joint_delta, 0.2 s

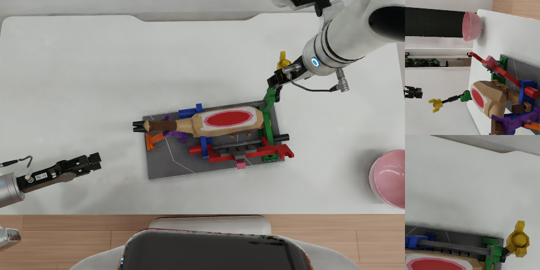R joints 70 70 -117 -92 83 98 46, 372 -156 314, 17 4 -98, 30 -95 1, 58. L joints 9 -88 86 59 -122 -93 -154, 232 241 220, 35 -88 -33, -10 31 -95, 58. Camera 145 3 861, 22 1 -98, -2 -100 -2

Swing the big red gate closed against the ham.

R498492502495497504537501 L500500500500500500500501
